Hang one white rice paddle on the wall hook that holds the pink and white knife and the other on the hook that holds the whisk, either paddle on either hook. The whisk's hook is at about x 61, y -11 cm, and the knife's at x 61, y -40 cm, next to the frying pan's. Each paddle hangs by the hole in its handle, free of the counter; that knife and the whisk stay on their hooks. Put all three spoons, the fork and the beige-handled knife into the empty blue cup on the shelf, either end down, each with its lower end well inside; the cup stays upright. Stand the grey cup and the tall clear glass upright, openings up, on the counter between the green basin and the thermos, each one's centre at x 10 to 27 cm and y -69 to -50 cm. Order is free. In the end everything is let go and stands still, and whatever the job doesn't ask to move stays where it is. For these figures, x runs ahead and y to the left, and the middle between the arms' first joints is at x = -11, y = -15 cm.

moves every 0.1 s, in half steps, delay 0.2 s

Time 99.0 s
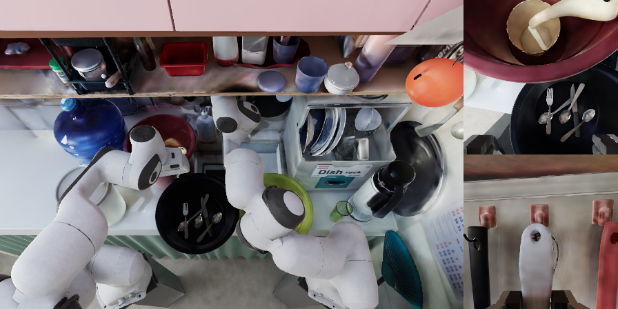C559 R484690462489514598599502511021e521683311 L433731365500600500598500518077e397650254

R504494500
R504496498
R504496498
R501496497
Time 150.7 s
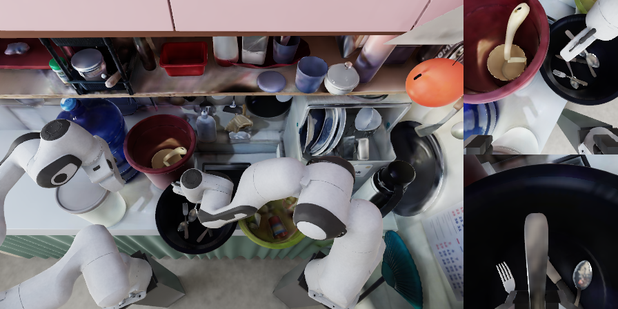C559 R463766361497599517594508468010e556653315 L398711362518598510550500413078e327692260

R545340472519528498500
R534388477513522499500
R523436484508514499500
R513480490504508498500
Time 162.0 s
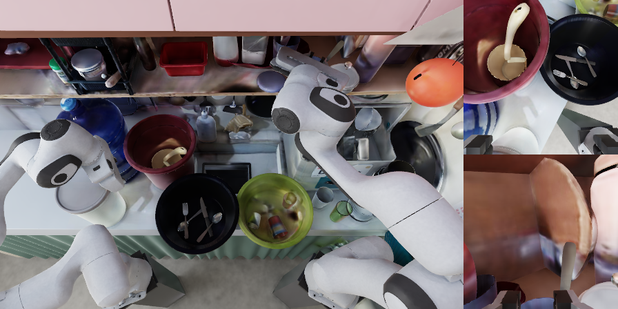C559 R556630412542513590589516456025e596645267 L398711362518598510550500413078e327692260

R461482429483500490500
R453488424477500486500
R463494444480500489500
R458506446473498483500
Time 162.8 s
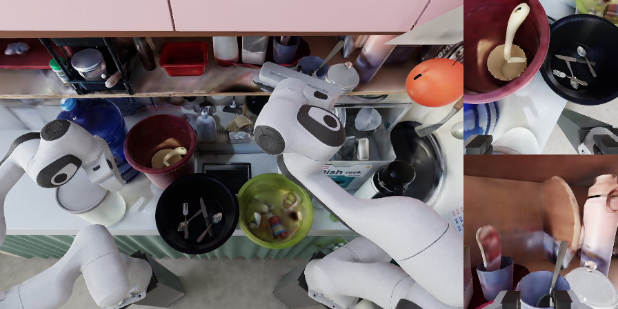C559 R543627393542521589591500458025e599647261 L398711362518598510550500413078e327692260

R441548469454488468500
R435556471449484467500
R434564474449480467500
R438566476448478470500
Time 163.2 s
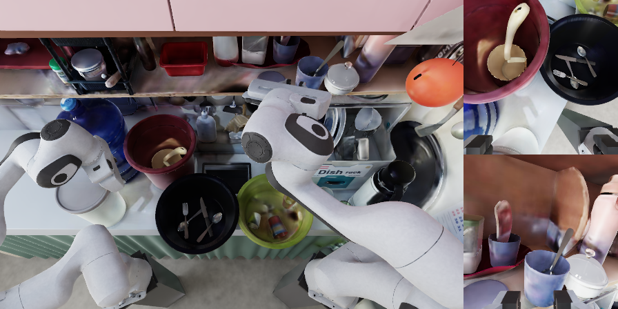C559 R537634387541530586591480464025e600647262 L398711362518598510550500413078e327692260

R439570480449474472500
R441574479449472472500
R444576480450468474500
R448580481450468475500
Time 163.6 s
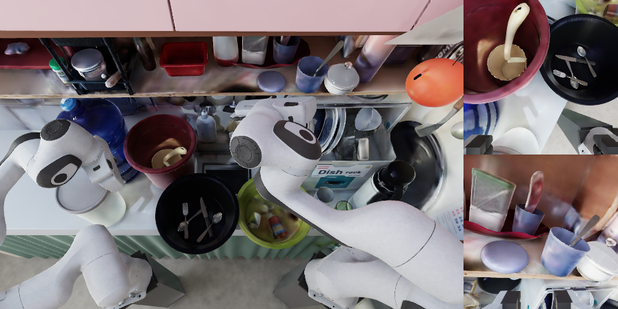C559 R528644384536543583590461481025e600646265 L398711362518598510550500413078e327692260

R465558489462476481500
R469556489465476484500
R472552490468478485500
R472552490468476485500
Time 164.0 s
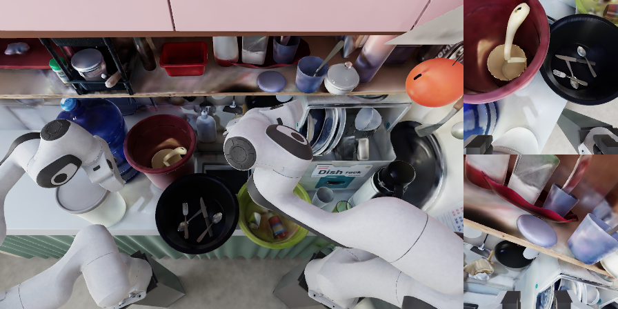C559 R522653381530554579587451501025e600645268 L398711362518598510550500413078e327692260

R477540492474482489500
R478536494476484490500
R479532496477484492500
R479530496480484493500
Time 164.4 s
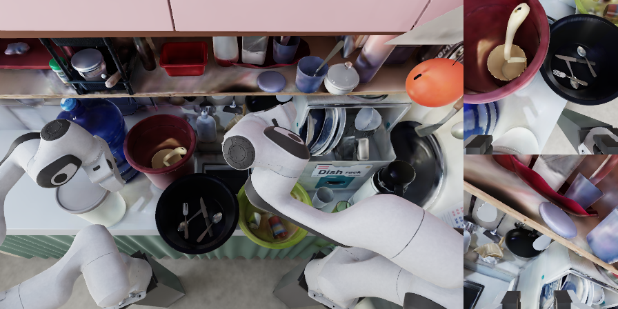C559 R519659380527560575584447513025e601645270 L398711362518598510550500413078e327692260

R481528497481486495500
R481526497481486495500
R482526499482486494500
R480526500482486494500
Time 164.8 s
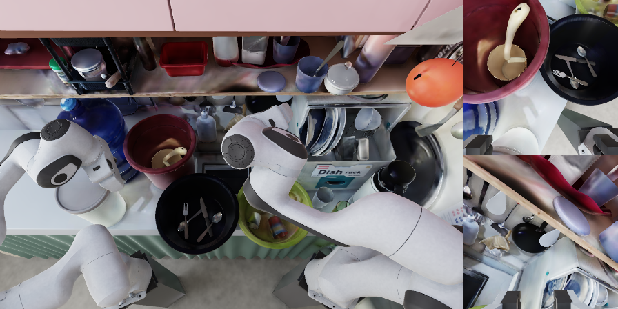C559 R518662379525564573581445520025e601645271 L398711362518598510550500413078e327692260

R482524499483488496500
R483518501487490499500
R486512502489492500500
R488510503491494499500
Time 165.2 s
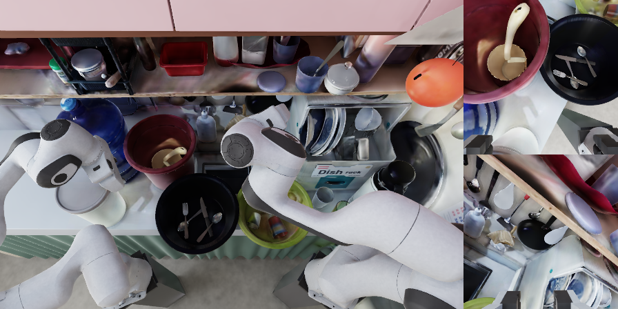C559 R516665378524567571579445525025e601644272 L398711362518598510550500413078e327692260

R488508503491494499500
R488508503491494499500
R490506502494494501500
R491500504
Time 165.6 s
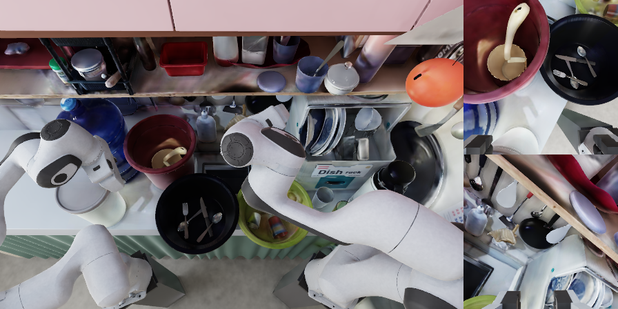C559 R516666378523568569579445528025e601644272 L398711362518598510550500413078e327692260

R494498502
R496496502
R498496501
R498496501
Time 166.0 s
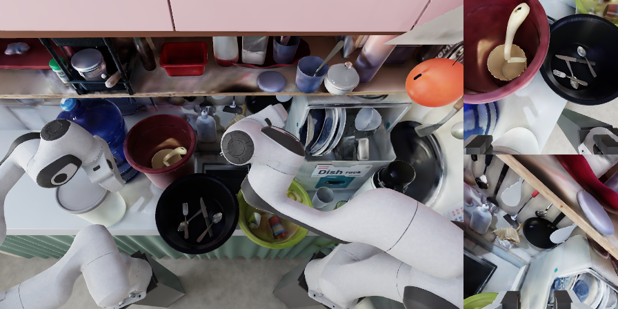C559 R515666378522569569578445530025e601644273 L398711362518598510550500413078e327692260

hold
hold
hold
R489524494487490495500
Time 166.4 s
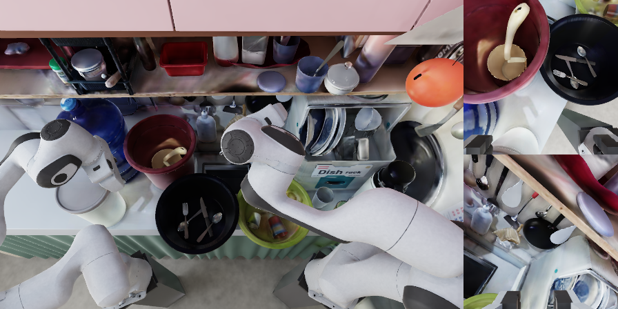C559 R515666379522569569578446530025e601644273 L398711362518598510550500413078e327692260

R476548489476480489500
R465568484468472485500
R461578484464468483500
R460582482462466481500
R460584482462466481500
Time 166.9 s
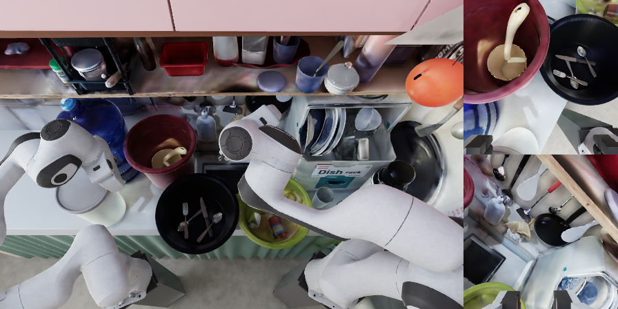C559 R510673376518577561571447547025e599643276 L398711362518598510550500413078e327692260

R462582481462466481500
R462580481462464481500
R462578481462464481500
R460578482460464482500
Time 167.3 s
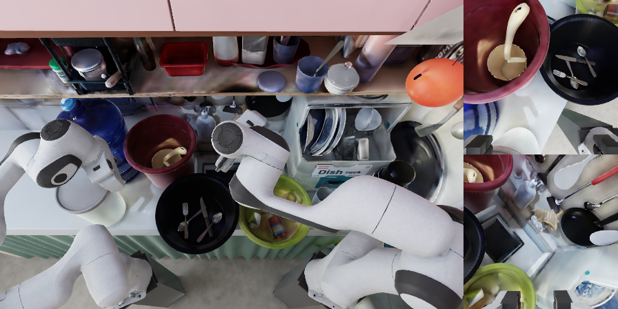C559 R504686373516587547556453568025e596642282 L398711362518598510550500413078e327692260

R460576482462464481500
R458578483461464480500
R460578482462462481500
R461580480462462481500
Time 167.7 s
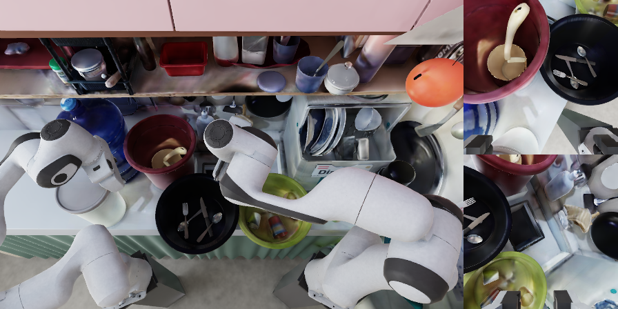C559 R498698370515593532537464586025e591642287 L398711362518598510550500413078e327692260

R463580479464460483500
R462580477464458483500
R464582476468456485500
R461584475469456487500
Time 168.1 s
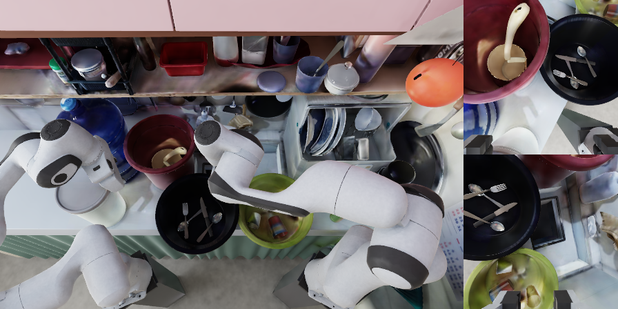C559 R491711367517597518516479597025e583642293 L398711362518598510550500413078e327692260

R461584475470454491506
R459586476472452495506
R460586478475450498507
R462588477477450501500
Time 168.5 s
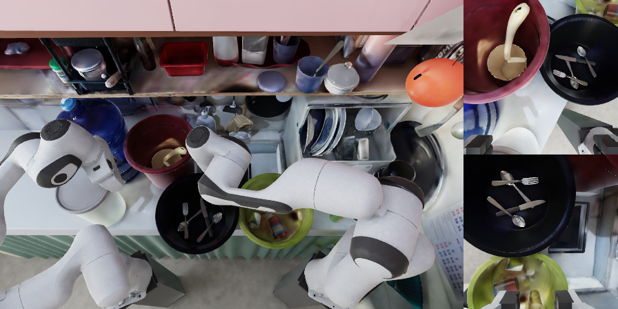C559 R486723362519598507491495600029e576643298 L398711362518598510550500413078e327692260

R463588474478450505506
R466590471479450507500
R469592468480448509506
R471592467482448508500
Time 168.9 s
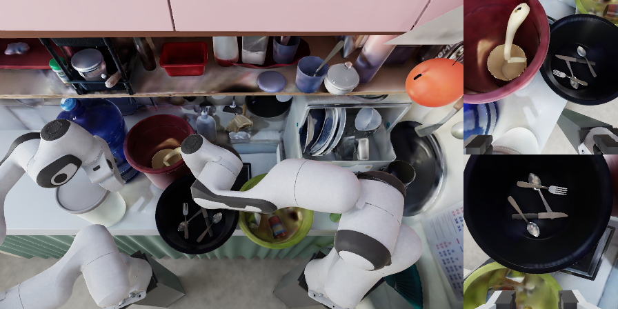C559 R479736358516599499466506594034e569645301 L398711362518598510550500413078e327692260

R470592465482448508506
R469592463482448508505
R469592463481448510506
R469592463481448510500
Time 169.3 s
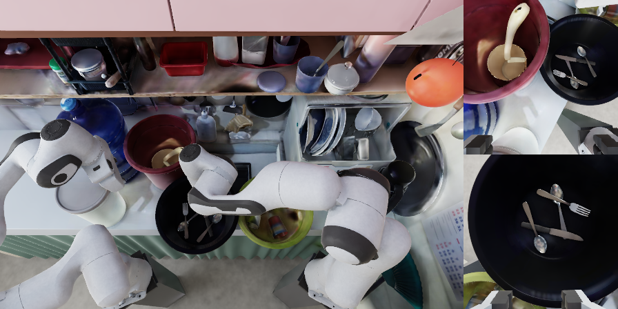C559 R474749354513599493442513581039e563647305 L398711362518598510550500413078e327692260

R470592465481448510506
R471592467481448510505
R471592467480448509507
R468592470478448509505
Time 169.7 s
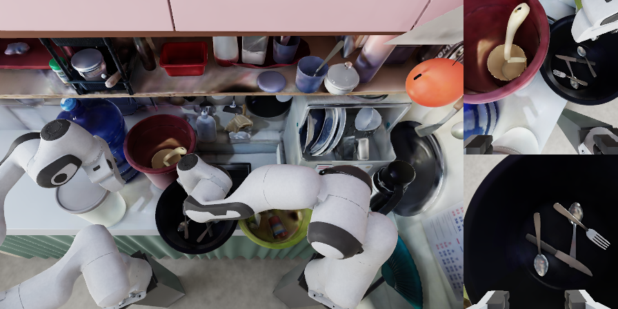C559 R469762348511599487422517561044e556651308 L398711362518598510550500413078e327692260

R467584473481452510506
R467576479482456510500
R470564485484464509500
R478542490488476507500
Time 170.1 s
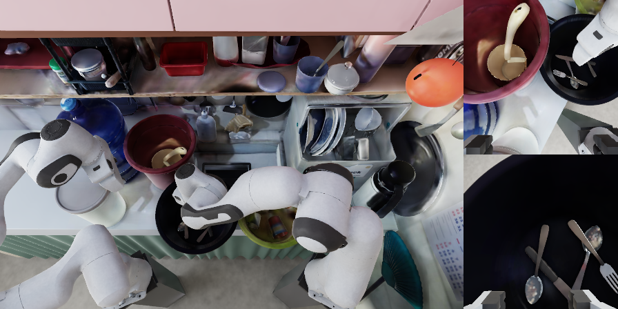C559 R465774343512597481409518538050e549655312 L398711362518598510550500413078e327692260

R480532493490480507505
R484526494492484506505
R485524491492484506500
R485524491491486504500
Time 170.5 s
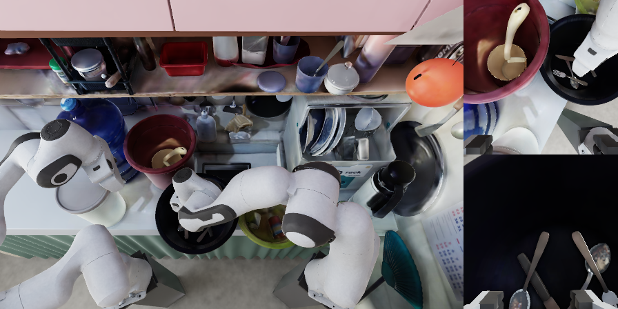C559 R462780342512597478405518525053e545659315 L398711362518598510550500413078e327692260

R488522492493488503500
R489522494493490503500
R489520494493490503500
R489520494493490505500
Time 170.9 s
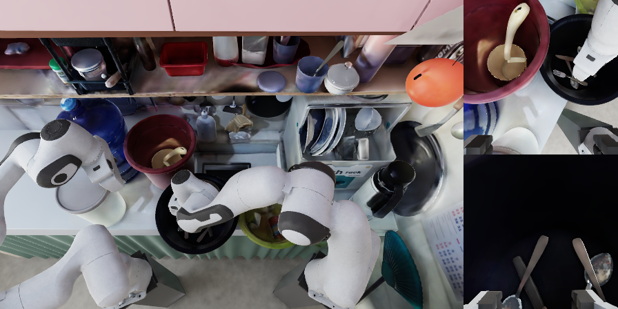C559 R461783340513596476403517518053e543661317 L398711362518598510550500413078e327692260

R492514497493492505500
R495510498495496504500
R497504499
hold
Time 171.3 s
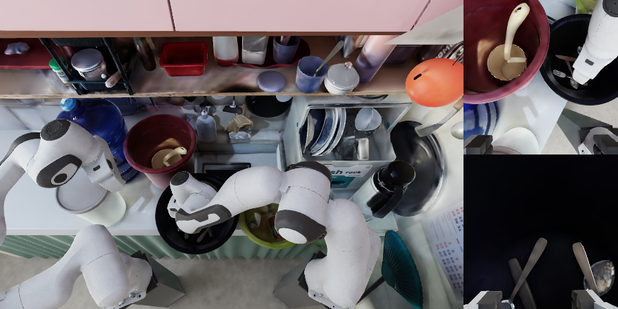C559 R460786340513596475402517513053e542663318 L398711362518598510550500413078e327692260

hold
hold
hold
hold
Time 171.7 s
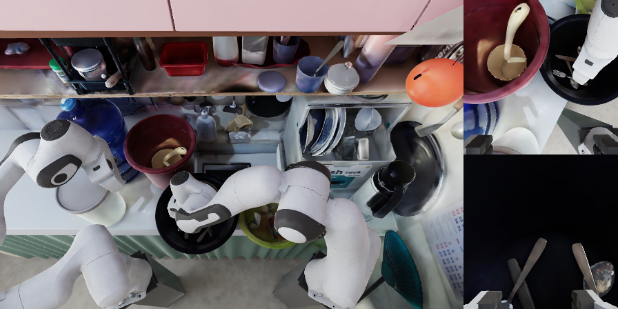C559 R460785340512596474402516513053e542663319 L398711362518598510550500413078e327692260

hold
hold
hold
hold
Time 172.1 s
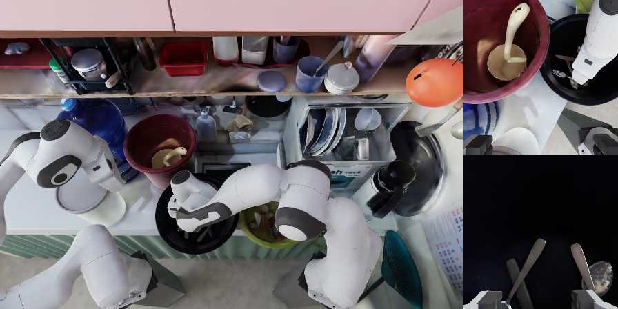C559 R460786340512596474402515513053e542663319 L398711362518598510550500413078e327692260

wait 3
R501526482493500505506
R500550465488500512506
R502554464488498512500
R504564464487498510500
R506560467489498509500
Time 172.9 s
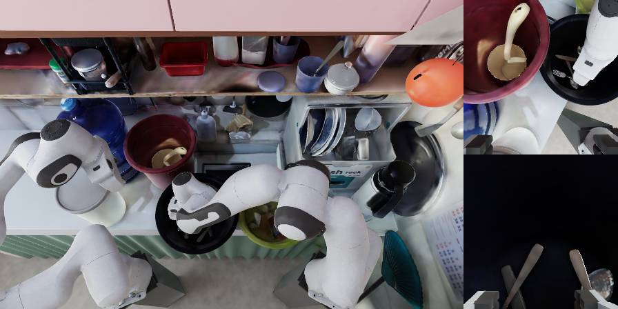C559 R459790336508595470401512513058e541665321 L398711362518598510550500413078e327692260

R502546475492500508500
R502542480495500504500
R502536484
R502532484
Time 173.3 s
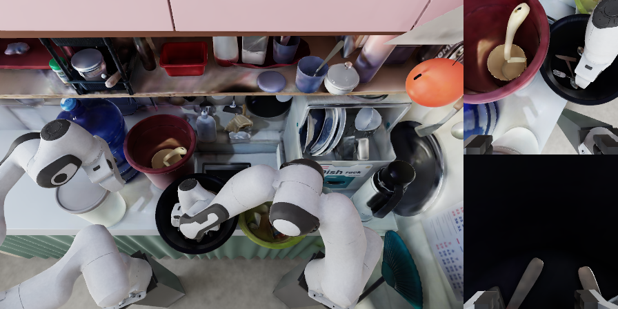C559 R460798332504594465401509512058e539668323 L398711362518598510550500413078e327692260

R501528487
R502526488
R502522490
R502522490
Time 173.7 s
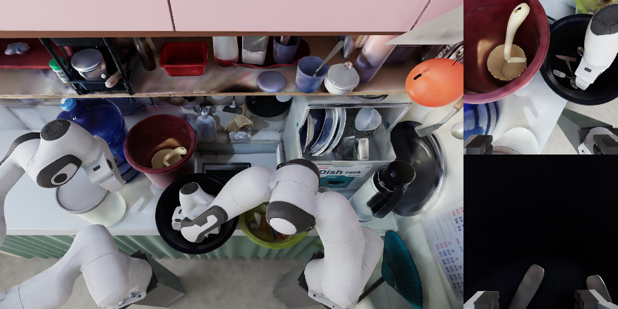C559 R460802330504594465401509512058e537670325 L398711362518598510550500413078e327692260

R502520490
R502520490
R501518493
R502512495
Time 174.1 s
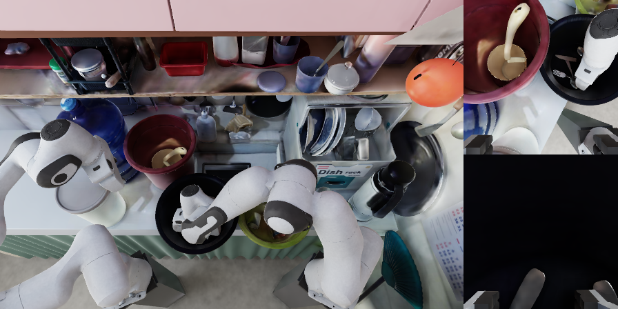C559 R460805329504593464401508512058e536672325 L398711362518598510550500413078e327692260

R500508496
R501504497
hold
hold
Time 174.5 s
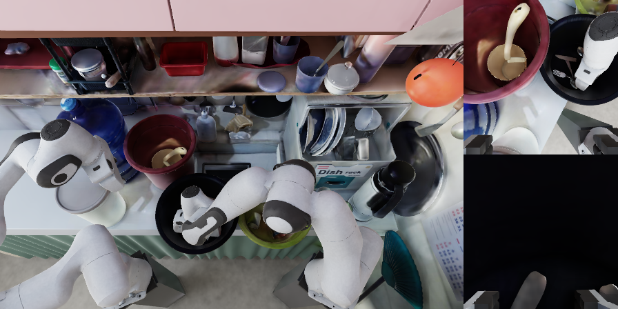C559 R460806329503593464401508512058e536673326 L398711362518598510550500413078e327692260

R501502497503498501495
R501502497502498499495
R501502497502498499493
R502502499502498499493
R502500499502498499493
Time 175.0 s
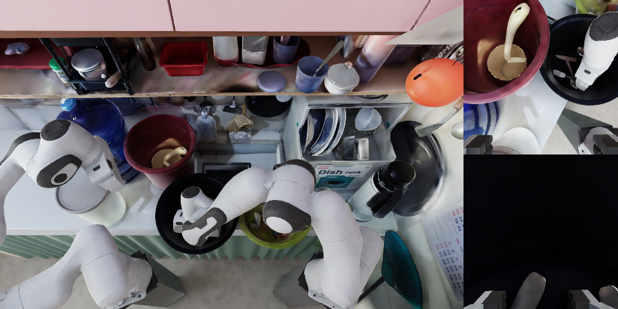C559 R460807328503593464401508512051e536673326 L398711362518598510550500413078e327692260

R500500500502498499493
R500500500500500500495
R500500500500500500495
R501500502500500500495
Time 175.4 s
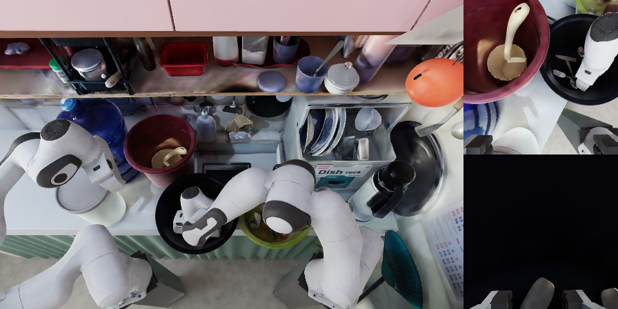C559 R460807328504594465401508511026e536673326 L398711362518598510550500413078e327692260

R501500502500500500493
hold
hold
hold
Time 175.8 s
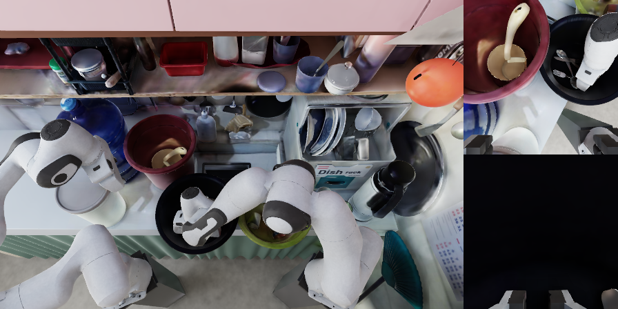C559 R460807328504594465401508511026e536673326 L398711362518598510550500413078e327692260

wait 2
R501500502500500500495
R501500502500500500495
R501500502500500500493
R501500502500500500493
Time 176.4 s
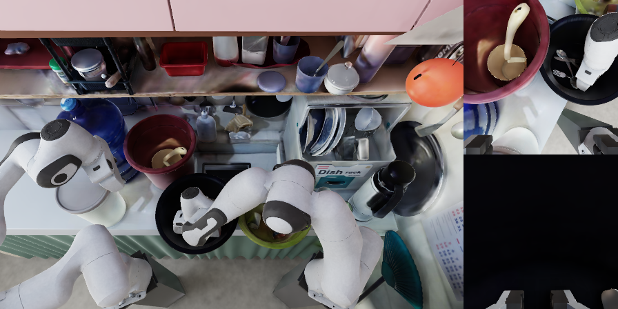C559 R460807328504594465401508511017e536673326 L398711362518598510550500413078e327692260

R501500502500500500495
R501500502500500500496
R501500502500500500495
hold
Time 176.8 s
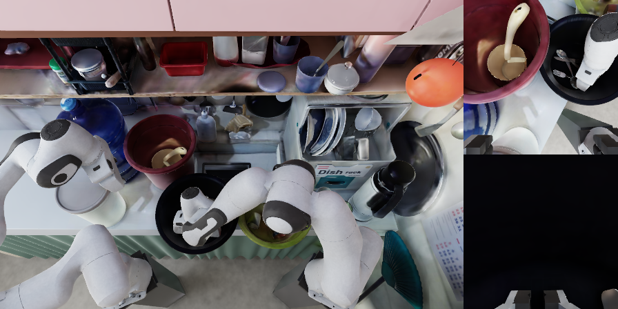C559 R460807328504594465401508511001e536673326 L398711362518598510550500413078e327692260

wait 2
R499478507
R497458514
R498414520
R499374522
R504342520
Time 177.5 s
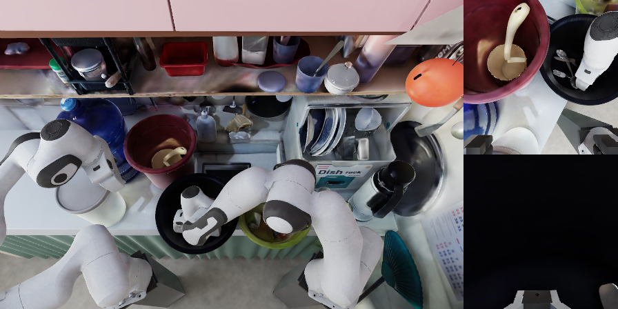C559 R460805330503594466401507512000e538670325 L398711362518598510550500413078e327692260

R509324520498502496500
R517324525501508497500
R523330529503516497500
R533340538506528498500
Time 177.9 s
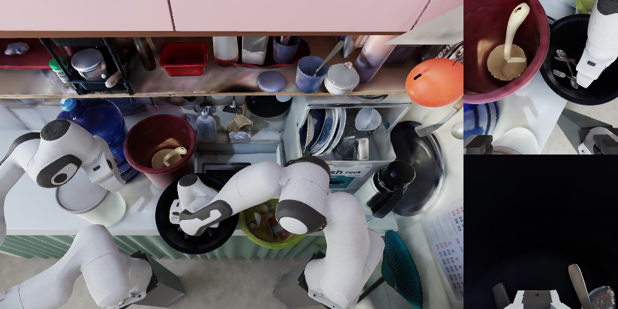C559 R458784336502594467401506511000e545662322 L398711362518598510550500413078e327692260

R541350546506538498500
R548356551508544499500
R551360554508548499500
R554362555508550499500
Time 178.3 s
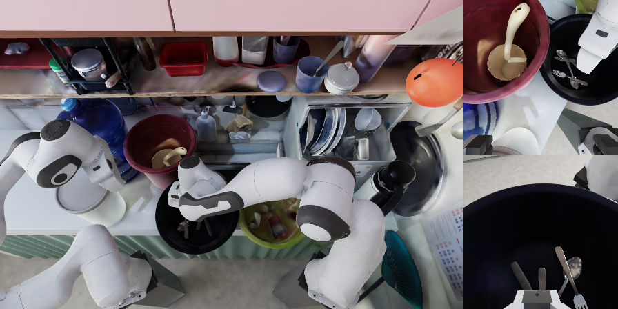C559 R460763345496596472403503525000e556653315 L398711362518598510550500413078e327692260

R554362555509552501500
R543400530504538498500
R530436505499524498500
R519472483497514497500
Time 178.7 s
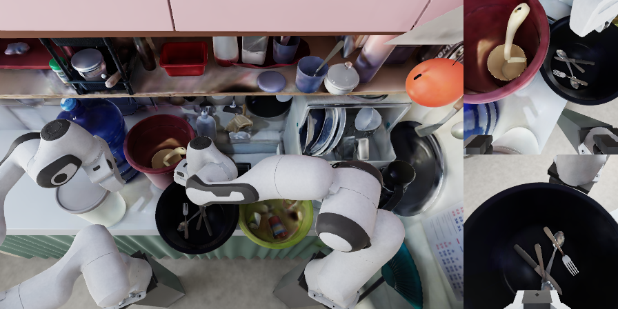C559 R466744357489598481411499546000e564648309 L398711362518598510550500413078e327692260

R511492476494508496500
R510498476492506497500
R508494477493506499500
R505492481495504498500
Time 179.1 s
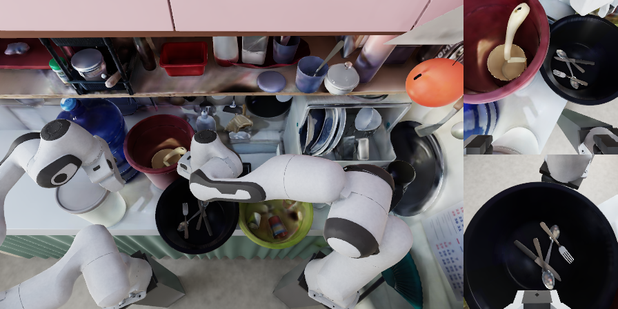C559 R468742358489598482413499550000e567646307 L398711362518598510550500413078e327692260

R503490486
R502490490
R502494495
R501498497
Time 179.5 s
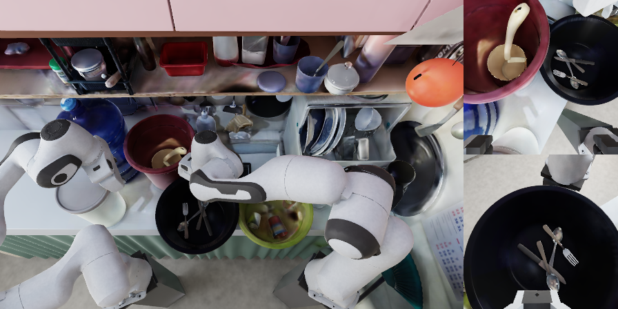C559 R468741356489597480414501551000e567646306 L398711362518598510550500413078e327692260

hold
hold
hold
hold
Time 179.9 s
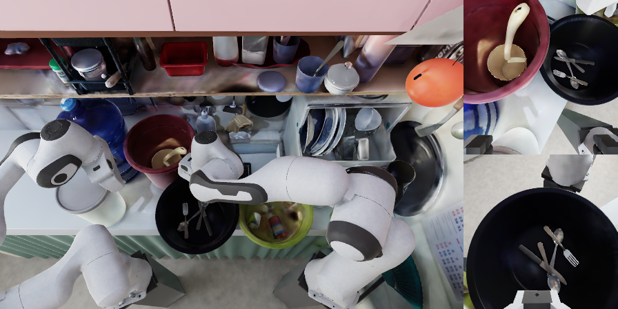C559 R469740355489597480414501551000e568646305 L398711362518598510550500413078e327692260

R497502503
R497502503
R497502503
R497502503
R497502503
R496510500501482502506
R493520499502466504506
R491528495502450506507
R491534495504444505507
R490538496504440505508
R488538498507438506507
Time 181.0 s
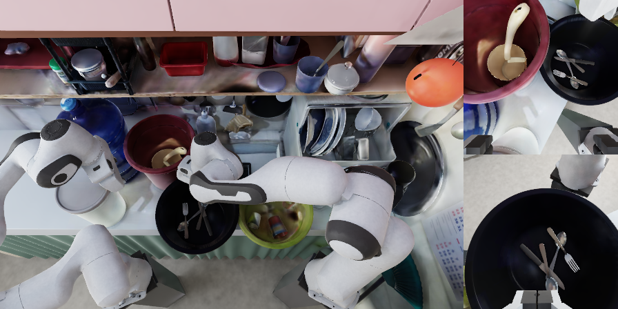C559 R468743354491597478407499536002e567646306 L398711362518598510550500413078e327692260

R487536499507436506506
R485534500508436508500
R481534502508436508506
R480534504508438508505
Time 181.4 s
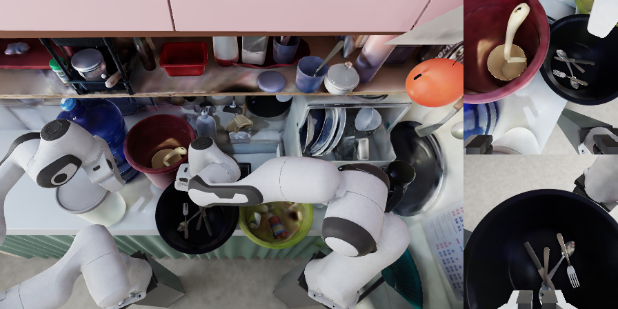C559 R469748352495597478400497507008e565647308 L398711362518598510550500413078e327692260

R480536504508438508506
R479536507506438508500
R479536507506436508506
R479536507507436510500
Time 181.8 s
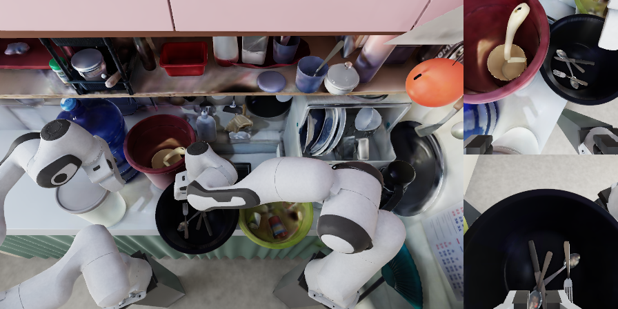C559 R468752350499598479403494478013e563648310 L398711362518598510550500413078e327692260

R479536507507438510506
R479536507507438510500
R479534507506438508505
R481534506506436508500
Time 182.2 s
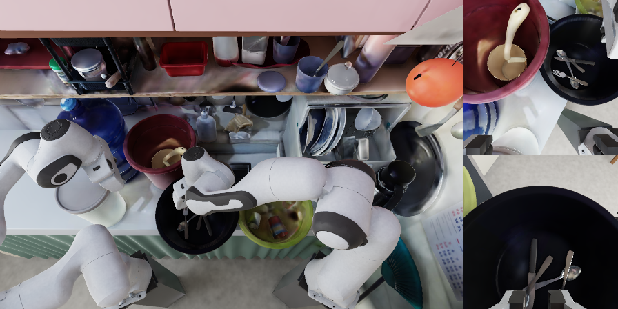C559 R467757349502598480413492451018e561650312 L398711362518598510550500413078e327692260

R479534507506436508506
R480536509507438510505
R480536509505438511506
R482536508505438511500
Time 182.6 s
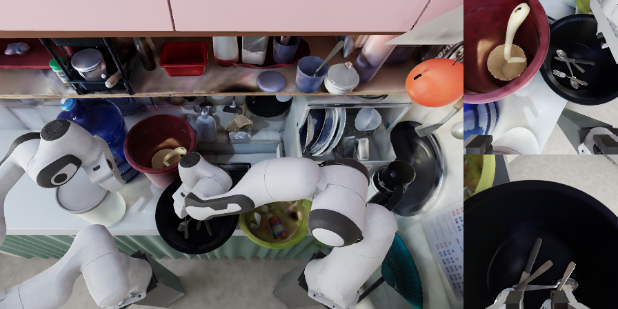C559 R466761348505598483432491427023e558651314 L398711362518598510550500413078e327692260

R482536508504438509506
R483536507504438509500
R483536505504438509506
R483536505505438511500
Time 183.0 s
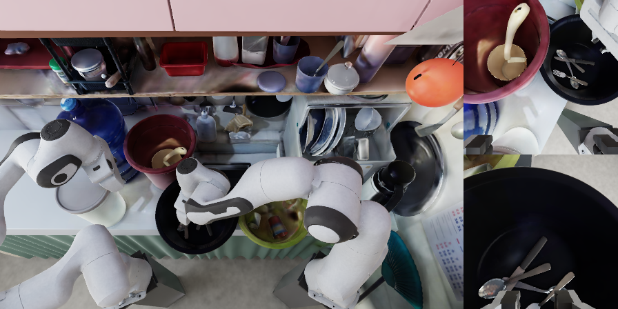C559 R465766347507599486456491411028e556653316 L398711362518598510550500413078e327692260

R483536505505436511505
R483536505505436511500
R484536504504436509506
R486536504504438509505
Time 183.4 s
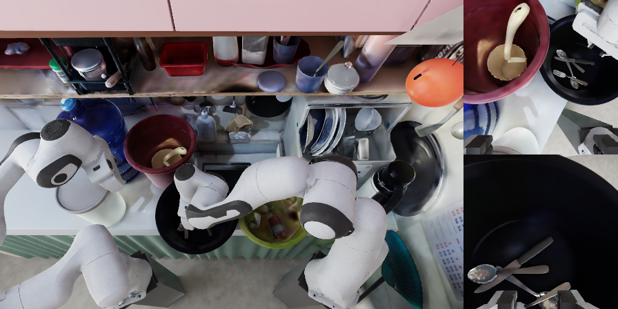C559 R463770346507599490484491402032e555655319 L398711362518598510550500413078e327692260

R486536502504438509506
R487536501505438511500
R487538501503438512506
R489538500502438510500e513532573
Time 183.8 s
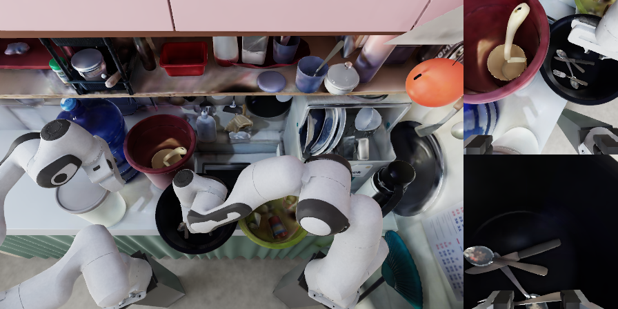C559 R462774345507600494513493401037e553657322 L398711362518598510550500413078e327692260

R487538501502438510506
R486538502500438511500
R486528504498454510500
R486526502496458510500
